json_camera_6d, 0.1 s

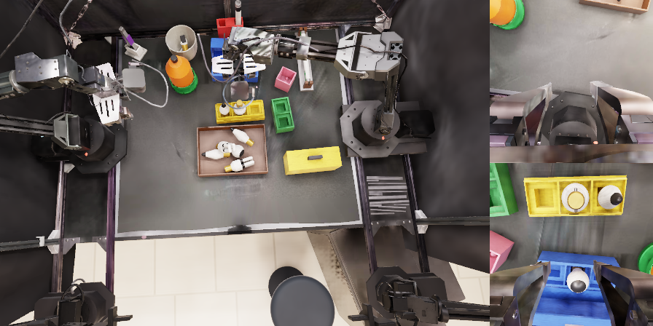R -17 -270 933, 1 14 99, -100 7 0, 45. L -319 -152 810, 15 15 98, 21 96 -18, 42. Camera 1020, 0 -19 -98
{"right": {"position": [-0.017, -0.270, 0.933], "rotation": [0.069, 0.987, -0.144, -0.998, 0.070, -0.001], "gripper": 0.045}, "left": {"position": [-0.319, -0.152, 0.810], "rotation": [0.967, -0.232, -0.107, 0.210, 0.960, -0.184], "gripper": 0.042}}

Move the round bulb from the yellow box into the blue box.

{"right": {"position": [-0.015, -0.235, 0.927], "rotation": [0.089, 0.986, -0.138, -0.996, 0.089, -0.005], "gripper": 0.044}, "left": {"position": [-0.319, -0.151, 0.810], "rotation": [0.967, -0.232, -0.107, 0.210, 0.960, -0.184], "gripper": 0.042}}
